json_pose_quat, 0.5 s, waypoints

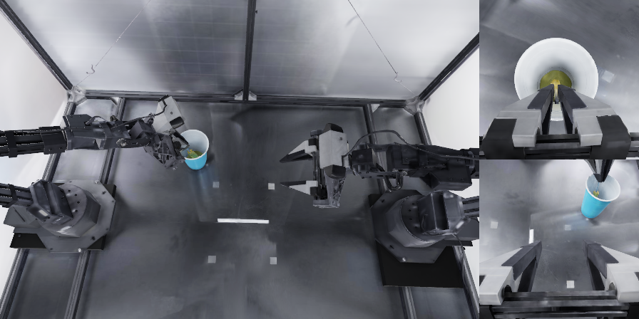R 50 -81 275, 10 81 -58, 99 -1 16, 43. L 182 167 132, 31 -51 -80, -86 -52 0, 3. Camera -185 23 839, 42 -1 -91, 3 -100 2
{"right": {"position": [0.050, -0.081, 0.275], "rotation": [0.270, -0.604, -0.651, -0.372], "gripper": 0.043}, "left": {"position": [0.182, 0.167, 0.132], "rotation": [0.154, 0.826, -0.466, 0.276], "gripper": 0.003}}

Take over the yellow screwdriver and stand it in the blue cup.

{"right": {"gripper": 0.044}, "left": {"position": [0.181, 0.168, 0.131], "rotation": [0.150, 0.830, -0.465, 0.270], "gripper": 0.022}}
